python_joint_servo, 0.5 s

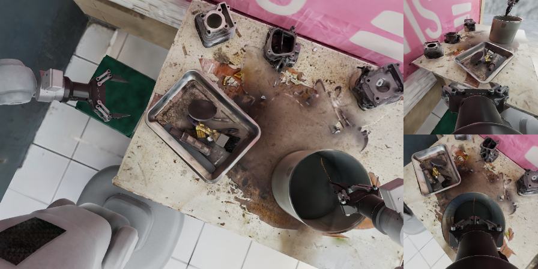R joints -82 -37 11 74 73 -7 -60, 424 -572 191, 18 18 -97, 72 -69 0, 5. L joints 172 25 -122 -117 -64 28 12, 434 45 104, 31 -67 -67, -91 -42 0, 101. Camera 351 -227 876, 9 4 -100, 39 -92 0
right.servo_j([-1.437, -0.648, 0.193, 1.294, 1.278, -0.118, -1.054])
right.gripper.move(0.005)
left.servo_j([2.994, 0.435, -2.134, -2.040, -1.117, 0.495, 0.209])
left.gripper.move(0.101)

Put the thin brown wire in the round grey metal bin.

right.servo_j([-1.760, -0.502, 0.388, 1.248, 1.223, -0.076, -0.874])
right.gripper.move(0.000)
